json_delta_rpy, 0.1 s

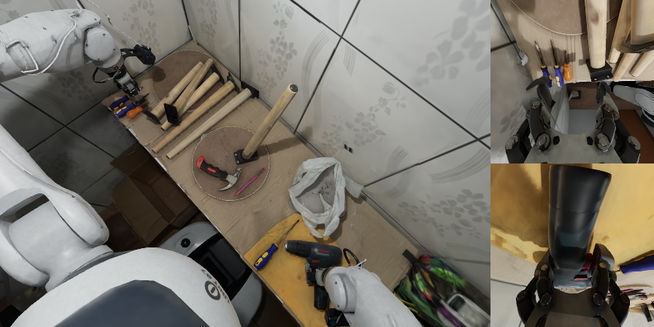R 322 -217 18, -2 2 -100, -75 66 3, 72. L 273 635 131, 0 0 -100, 0 -100 0, 79. Camera 232 30 840, 20 21 -96, 73 -69 0

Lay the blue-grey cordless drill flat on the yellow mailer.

{"right": {"position": {"x": -0.4, "y": 0.1, "z": -0.1}, "grip": 0.26}}
